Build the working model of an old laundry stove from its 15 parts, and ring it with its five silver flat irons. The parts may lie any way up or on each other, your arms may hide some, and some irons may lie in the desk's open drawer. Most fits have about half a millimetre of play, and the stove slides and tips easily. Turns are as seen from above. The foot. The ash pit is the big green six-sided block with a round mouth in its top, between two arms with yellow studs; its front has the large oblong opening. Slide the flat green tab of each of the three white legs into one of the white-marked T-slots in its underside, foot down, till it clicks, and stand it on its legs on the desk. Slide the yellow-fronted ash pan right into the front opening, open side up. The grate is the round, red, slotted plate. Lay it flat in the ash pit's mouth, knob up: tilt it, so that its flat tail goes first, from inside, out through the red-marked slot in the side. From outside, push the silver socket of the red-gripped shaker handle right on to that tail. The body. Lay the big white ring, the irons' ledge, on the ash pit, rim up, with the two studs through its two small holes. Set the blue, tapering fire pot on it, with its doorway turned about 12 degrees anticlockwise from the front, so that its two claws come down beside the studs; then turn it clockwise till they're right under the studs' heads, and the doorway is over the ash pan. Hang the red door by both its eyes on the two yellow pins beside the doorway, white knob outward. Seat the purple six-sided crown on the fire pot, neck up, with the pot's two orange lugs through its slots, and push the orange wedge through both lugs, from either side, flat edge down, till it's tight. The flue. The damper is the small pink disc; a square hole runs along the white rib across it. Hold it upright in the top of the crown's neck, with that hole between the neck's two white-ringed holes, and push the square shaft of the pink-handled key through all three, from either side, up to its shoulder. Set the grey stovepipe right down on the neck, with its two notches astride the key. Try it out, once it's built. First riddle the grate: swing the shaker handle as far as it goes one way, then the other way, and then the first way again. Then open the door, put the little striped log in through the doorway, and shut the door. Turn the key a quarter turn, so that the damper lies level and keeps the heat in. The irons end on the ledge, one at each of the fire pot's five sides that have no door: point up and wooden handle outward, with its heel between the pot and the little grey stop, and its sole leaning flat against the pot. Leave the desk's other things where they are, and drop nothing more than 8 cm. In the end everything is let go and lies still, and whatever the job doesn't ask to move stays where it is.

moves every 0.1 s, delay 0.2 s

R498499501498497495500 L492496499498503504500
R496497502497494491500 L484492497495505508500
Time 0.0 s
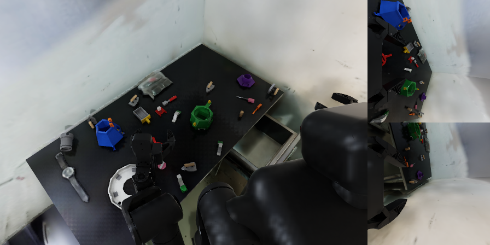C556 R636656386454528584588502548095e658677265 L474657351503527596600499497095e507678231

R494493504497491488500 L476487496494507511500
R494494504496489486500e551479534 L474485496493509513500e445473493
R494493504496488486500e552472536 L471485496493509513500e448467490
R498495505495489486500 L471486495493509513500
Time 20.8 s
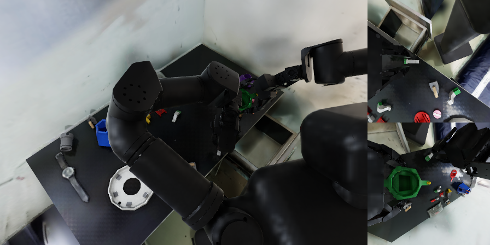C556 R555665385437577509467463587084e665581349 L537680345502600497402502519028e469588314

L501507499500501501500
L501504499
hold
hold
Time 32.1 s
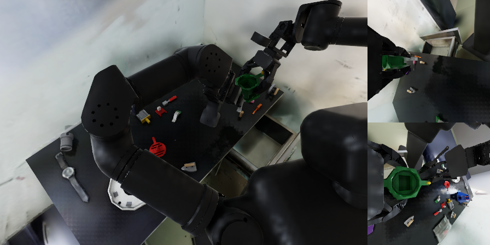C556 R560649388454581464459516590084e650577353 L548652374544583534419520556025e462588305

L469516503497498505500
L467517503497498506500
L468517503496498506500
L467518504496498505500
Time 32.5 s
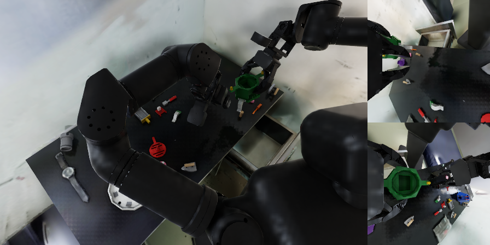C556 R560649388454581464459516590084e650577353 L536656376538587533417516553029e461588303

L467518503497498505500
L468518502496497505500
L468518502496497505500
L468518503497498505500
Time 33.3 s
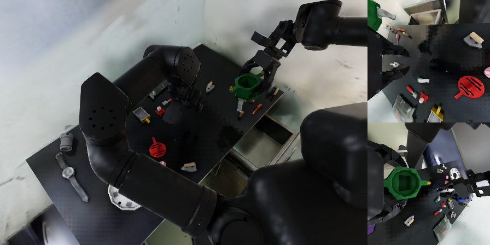C556 R560649388454581464459516590084e650577353 L509669380522594527412507547029e460591303

L473517502497498505500
L477515500497498504500
L481513499497499503500
L488508499
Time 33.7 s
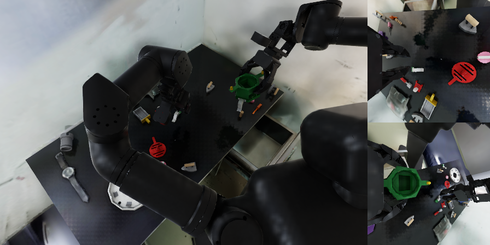C556 R560649388454581465459516590084e650577353 L498675382515596524410503544029e460592305

L492509499498499502500
L492511500
L492511499
L494509499
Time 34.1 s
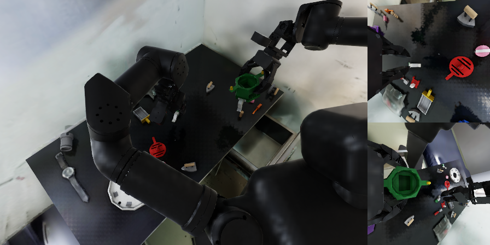C556 R560649388454581465459516590084e650577353 L493678382512597523410501543029e461593305

L495508500499499501500
L495508500
L496508500
L495508500
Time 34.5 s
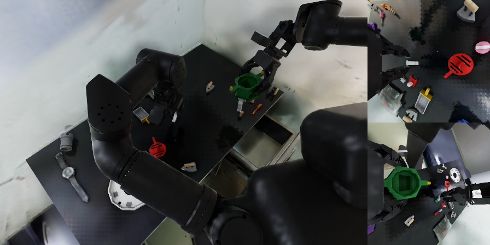C556 R560649388454581465459516590084e650577353 L491681383511597522409501542029e461594306

L497506499
L498503499
L499502499
L499502498
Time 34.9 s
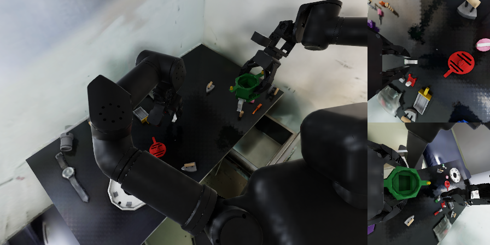C556 R560649388454581465459516590084e650577353 L490683383511597522409501542029e461594306

L499502498
L499502499
L499502499
L499502499
L499502499
L499502498
L499502499
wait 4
L501507500
L501512501
L500511500499499501500
L501509501
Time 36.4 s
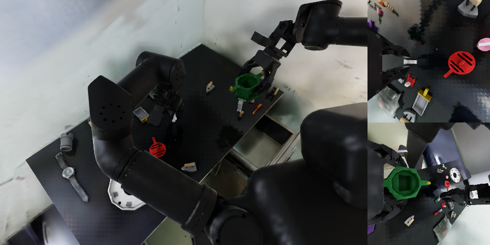C556 R560649388454581465459516590084e650577353 L490685383511597522409501542029e461595307

L501508502
L500508501
L500504500
L501504501
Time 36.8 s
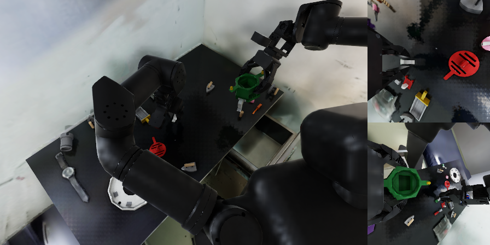C556 R560649388454581465459516590084e650577353 L490688384510597521409501541029e462597308

L500506501
L500507501
L500506501
L500503501500500500471
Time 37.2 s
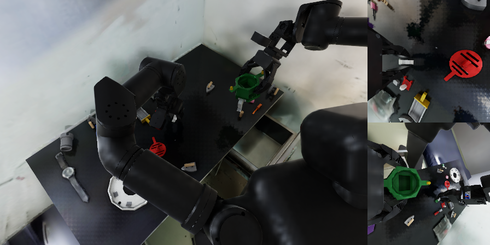C556 R560649388454581465459516590084e650577353 L490690384510597521409501541029e462597309

L500501500500500500471
L500500500500500500480
L500500500500500500486
L500500500500500500486
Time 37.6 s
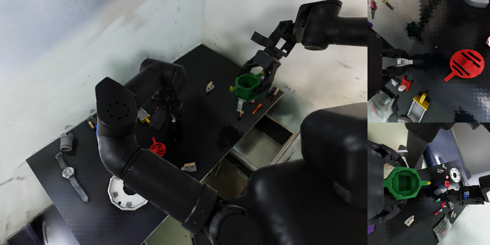C556 R560649388454581465459516590084e650577353 L490691384510597521409501541014e462598309

L500500500500500500486
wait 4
R500501502503496502490 L502486501500502500490
R501502503505491503490 L504472502501504500490
R501504503506488504490 L510468508503510500490
R500504504508487505490 L517473510504515500490
R500503505508486505490 L521479510504518501490
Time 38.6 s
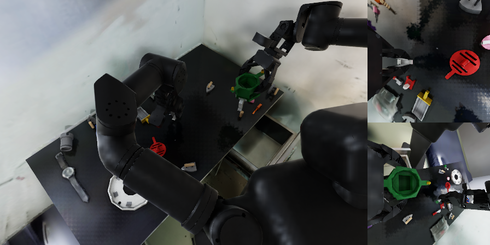C556 R561650389455582465451510587084e650579354 L492686385512597521411501546014e463595309

R500502504508486505490 L521481511505519500490
R499503505508486506490 L521482511505518500490
R499503504508485506490 L520483510505518501490
R500503505508486505490 L521483510505518501490
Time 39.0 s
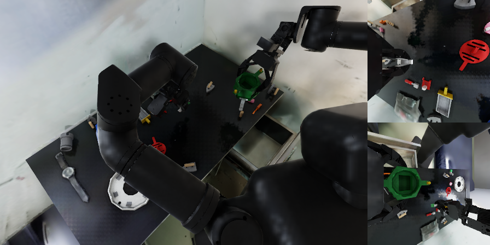C556 R561651392456583467434495575084e651582355 L499677389517596523426497567014e464590309

R499503505508486505490 L520483510505518501490
R499503505508486505490 L519483510506518501490
R498503504508485505490 L519483510506518501490
R498503504508485505490 L519483510506518501490
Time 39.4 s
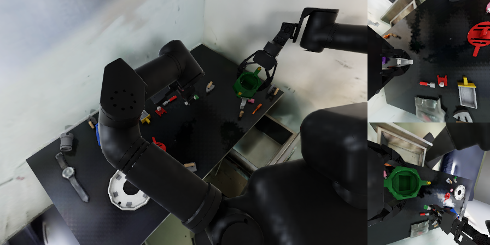C556 R562653394457584468421481558084e650587357 L508671393523594525446491584014e466586310

R498503504508486505490 L520483510507517501490
R498503505508486505490 L520483510507517501490
R497502505507485505490 L520483509507518501490
R497503504507485505490 L519483510507517501490
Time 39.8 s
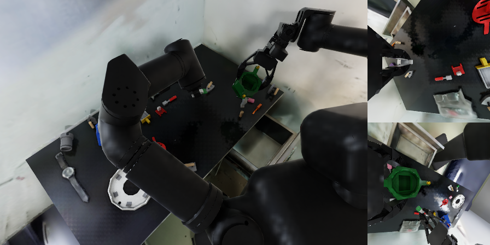C556 R563654396458586469412470536084e647592360 L516664398528592527470482594014e467584309

R497503505508486505490 L518483510507516501490
R498502504507487504490 L519483511508517501490
R497502504505489504490 L519483511508517502490
R496501502502494502490 L517485510507515502490
